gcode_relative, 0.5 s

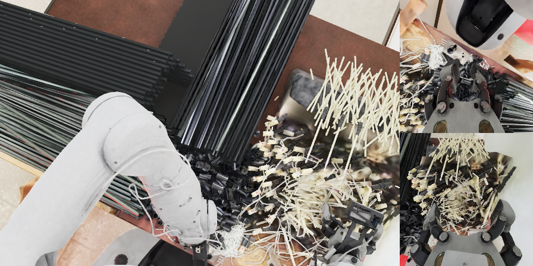R 461 -241 248, 81 13 -57, 18 -98 3, 120. L 188 23 98, -22 -17 -96, -60 80 -1, 23. Camera 224 31 1216, 20 14 -97, 56 -83 0

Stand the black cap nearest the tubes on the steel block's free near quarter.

T2 G91 G1 X-0.8 Y38.5 Z-2.3 A4.2 B-5.3 C18.9 S22.5
